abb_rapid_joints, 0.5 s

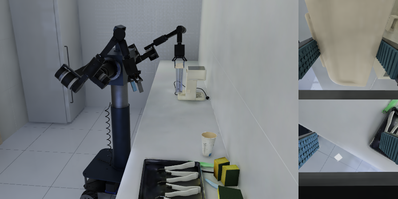R joints 52 -1 -109 101 123 -20, 354 -493 348, 31 -2 -95, 62 -75 22, 84. L joints -29 19 -78 71 -112 66, 466 460 282, 7 -25 -97, 99 16 2, 69. Torso joints 188. Base. Camera 780 -1947 852, -23 91 -34, 97 24 0
T_ROB_R: MoveAbsJ [52.4,-1.1,-109.3,100.9,122.5,-20.3], vmax, fine, tool0;
T_ROB_R: g_MoveTo 84.4;
T_ROB_L: MoveAbsJ [-28.9,19.4,-77.6,71.5,-112.1,66.4], vmax, fine, tool0;
T_ROB_L: g_MoveTo 69.2;
Set_torso [187.5];
Set_base [0.0,0.0,0.0];

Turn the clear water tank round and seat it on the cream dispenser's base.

T_ROB_L: MoveAbsJ [-28.1,21.6,-75.0,71.7,-111.6,67.3], vmax, fine, tool0;
T_ROB_L: g_MoveTo 27.9;
